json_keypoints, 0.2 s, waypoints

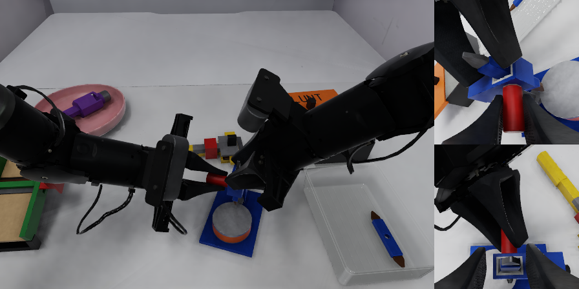R 276 -60 124, 23 66 -71, 94 -33 1, 33. L 291 -30 90, 17 -88 -45, -67 23 -70, 15. Camera -2 -16 427, 74 -4 -67, -5 -100 0
{"right": {"points": [248.2, -139.1, 209.5, 251.3, -51.2, 123.6, 301.2, -68.5, 124.0]}, "left": {"points": [270.1, 75.3, 144.0, 278.8, -25.6, 77.3, 302.3, -33.9, 102.0]}}

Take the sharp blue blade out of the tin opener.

{"right": {"points": [249.0, -138.2, 208.3, 252.0, -50.2, 122.6, 302.0, -67.5, 122.9]}, "left": {"points": [270.1, 75.3, 144.0, 283.9, -27.4, 82.6, 297.3, -32.1, 96.7]}}
